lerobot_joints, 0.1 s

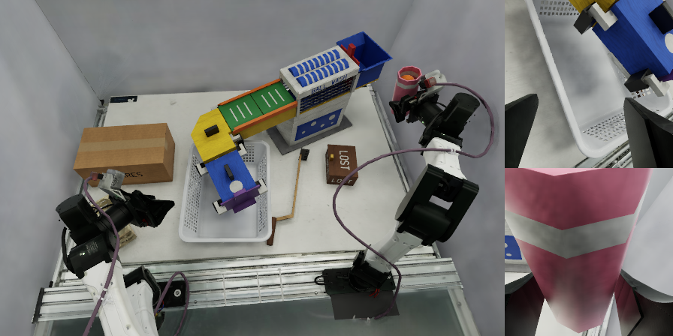R joints -35 99 72 17 -51 -21, 470 -485 253, 96 27 -11, 29 -93 23, 61. L joints 28 34 36 -36 63 2, 203 242 213, 75 -61 -26, -45 -76 48, 83. Camera -141 10 932, 51 -3 -86, -7 -100 -1
{"right_j1.pos": -35.1, "right_j2.pos": 99.0, "right_j3.pos": 71.8, "right_j4.pos": 17.3, "right_j5.pos": -50.8, "right_j6.pos": -20.6, "right_grip.pos": 73, "left_j1.pos": 27.9, "left_j2.pos": 33.9, "left_j3.pos": 35.8, "left_j4.pos": -36.2, "left_j5.pos": 63.0, "left_j6.pos": 1.5, "left_grip.pos": 99}

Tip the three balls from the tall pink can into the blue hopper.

{"right_j1.pos": -31.8, "right_j2.pos": 99.0, "right_j3.pos": 90.9, "right_j4.pos": -6.4, "right_j5.pos": -38.2, "right_j6.pos": -33.7, "right_grip.pos": 25, "left_j1.pos": 27.9, "left_j2.pos": 33.9, "left_j3.pos": 35.8, "left_j4.pos": -36.2, "left_j5.pos": 63.0, "left_j6.pos": 1.5, "left_grip.pos": 100}
